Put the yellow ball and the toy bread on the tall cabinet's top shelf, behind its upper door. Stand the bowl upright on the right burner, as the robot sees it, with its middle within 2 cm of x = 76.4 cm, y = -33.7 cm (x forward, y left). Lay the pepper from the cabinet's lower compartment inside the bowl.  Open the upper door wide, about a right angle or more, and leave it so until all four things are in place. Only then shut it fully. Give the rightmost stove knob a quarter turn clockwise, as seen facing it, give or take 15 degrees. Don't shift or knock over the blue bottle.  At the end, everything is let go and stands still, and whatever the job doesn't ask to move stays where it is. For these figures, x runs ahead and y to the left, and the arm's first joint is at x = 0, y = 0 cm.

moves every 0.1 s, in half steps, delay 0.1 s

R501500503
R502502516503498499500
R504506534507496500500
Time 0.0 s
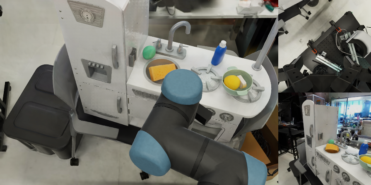C555 R521694332500600497573498431085

R506510557511492498500
R510512580516488498500
R509516604521482497500
R509520625527478496500
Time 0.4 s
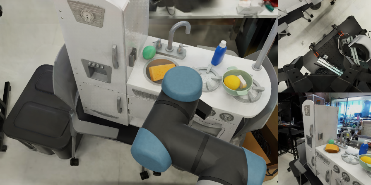C555 R522694338500600501574500433085

R508524646531476496500
R504528662535472494500
R498530675538470494500
R490532687542466494500
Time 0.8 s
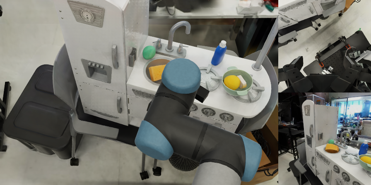C555 R524697355502599514581507441085

R481534693545464493500
R472536697546462492500
R462538697549460491500
R451540692550458490500
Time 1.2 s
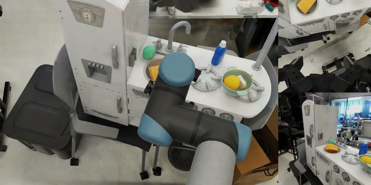C555 R522701378501595532588514455085

R441542686550458490500
R430544677551456488500
R422544664551456488500
R413544651551456488500
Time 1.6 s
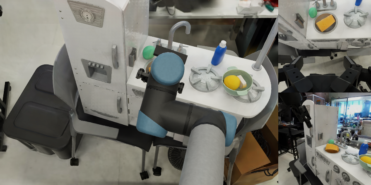C555 R516705401498586551595517475085

R407544635551456488500
R401544619551458488500
R398544601549460487500
R398542584548462488500
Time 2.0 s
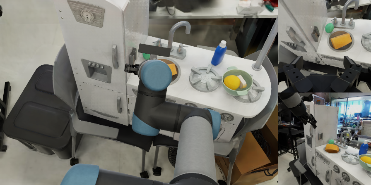C555 R506710418492573567599515496085

R399542568546464487500
R403540554543466490500
R409538541538468489500
R417534529535472490500
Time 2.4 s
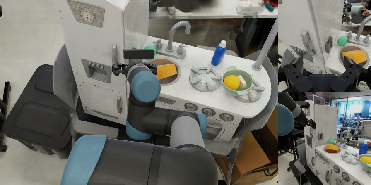C555 R494714427484560579599509513085

R425532520530476491500
R435528512524480492500
R448524507520484494500
R462518504515488495500
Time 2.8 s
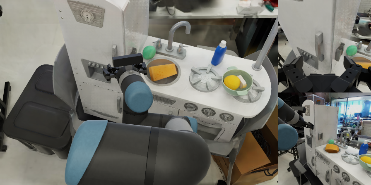C555 R485718430478549584597503524085

R476514501509492497500
R484510499504496498500
R491508499
R494506498
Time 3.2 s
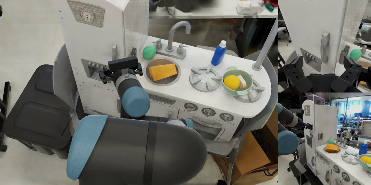C555 R481719431475545586596500528085

R496506499
R498506499
R498506499
R498504499
hold
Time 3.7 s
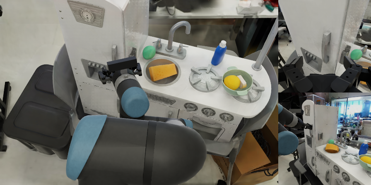C555 R481719431475545585596500528085

hold
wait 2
R499508509500500500460
R496516517500500500460
R494522524500500500460
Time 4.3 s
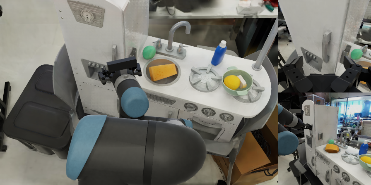C555 R481720431475546585596500528085

R492526531
R490526534502500501461
R489526536502500501475
R488524537502500501489
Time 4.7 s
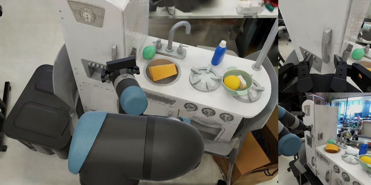C555 R480723434475546585596500528045

R488524540502500501489
R488522540
R487520542
R490514534500490500490
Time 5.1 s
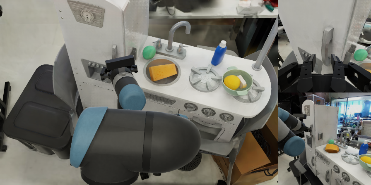C555 R478726438475546585596500528034

R492510526500480500490
R494506513500470500490
R494502501500466500490
R490500486502476501500
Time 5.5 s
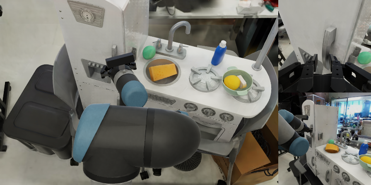C555 R477728441471546584594500533026

R485498476502488501500
R482498469502500501500
R478496464502508501500
R476494460502514501500
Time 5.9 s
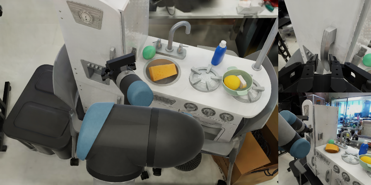C555 R475729439463546581591500541024

R474494459500516500500
R479494467500512500500
R477494469500514500500
R475492469503516499500
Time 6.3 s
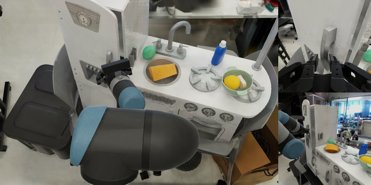C555 R472729435468546583593500536024

R471492467503518499500
R470492466503520499500
R468492465502520501500
R466492464502520501500
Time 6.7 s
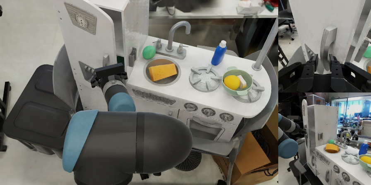C555 R469729431474546585596500530024

R474492471502516501500
R471492471502516501500
R471490471502518501500
R466490471502520501500
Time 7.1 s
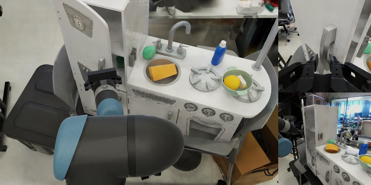C555 R466729428480546587597500522024

R465490470502520501500
R463492469502522501500
R463492469502520501500
R469492475502518501500
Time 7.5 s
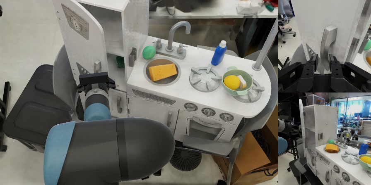C555 R461729424487546588599500514024

R468492476502518501500
R466490478502518501500
R464492479502518501500
R461492479502520501500
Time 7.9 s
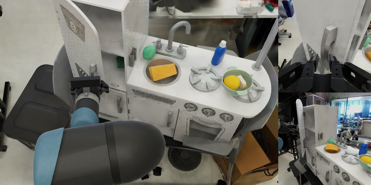C555 R458729422493546589600500508024

R459492478500520500500
R458494477500520500500
R466496483500518500500
R465496484500518500500
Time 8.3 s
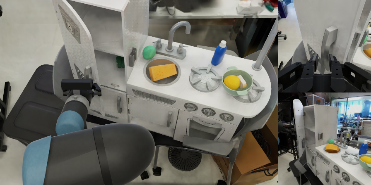C555 R453729419500546589600500500024

R464498486502518501500
R459498485502518501500
R457498486502520501500
R455498485502520501500
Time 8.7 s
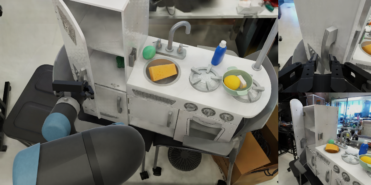C555 R449728417507546589600500492024

R454498487500522500500
R462498489500518500500
R462498489500518500500
R461498491502518501500
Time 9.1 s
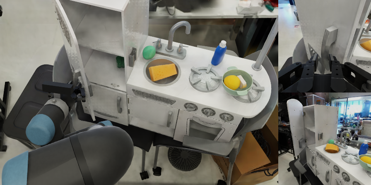C555 R443729415515546588599500483024

R458498492502518501500
R455498492502520501500
R454498494502520501500
R452498493500520500500
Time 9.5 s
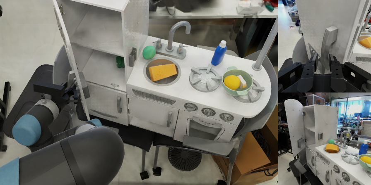C555 R438729414522546586597500476024

R460498495500516500500
R461498498500518500500
R461498498500518500500
R457498500502520501500
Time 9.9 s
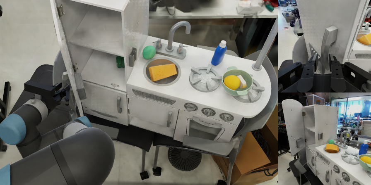C555 R434729413528546585595499469024

R454496501502520501500
R452496500502520501500
R452498500502520501500
R460498500502516501500
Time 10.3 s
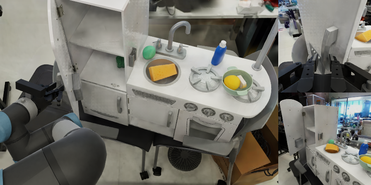C555 R429729413534546582592499462024

R460498503500518500500
R459498504500518500500
R457498508500520500500
R454498508502520501500
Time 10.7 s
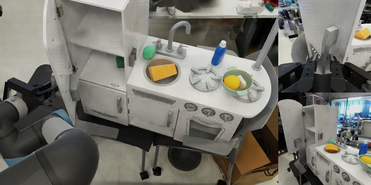C555 R423729413541546579589499454024

R452498507502520501500
R452498507502520501500
R461498505502518501500
R461498508500518500500
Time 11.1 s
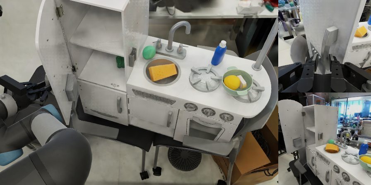C555 R418729414548546575585499447024

R462498511500518500500
R458498513500518500500
R457498515502520501500
R454498515502520501500
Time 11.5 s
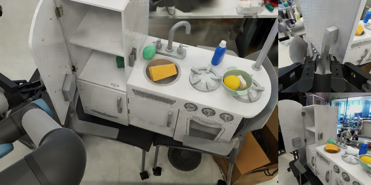C555 R413729415553546571580499441024

R454498515502522501500
R462498514502518501500
R464498515500518500500
R463498516500518500500
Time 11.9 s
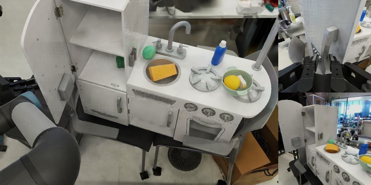C555 R408729417559546567575499434024

R461498520500518500500
R458498520502520501500
R457498522502520501500
R457498522502520501500
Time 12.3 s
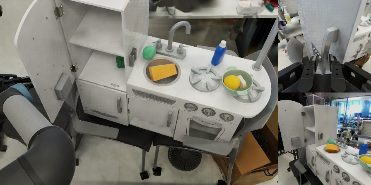C555 R403729419564546562570499429024

R466498519502516501500
R468492505500512500500
R470486495500508500500
R469480485
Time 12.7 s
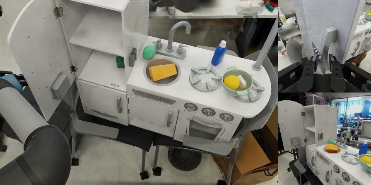C555 R399728421568546558565499424024

R468476479
R468474476
R467474474
R473478480
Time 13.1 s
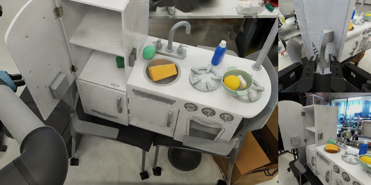C555 R395726419569545557564499423024

R473478480
R473478480
R470476476
R469476475
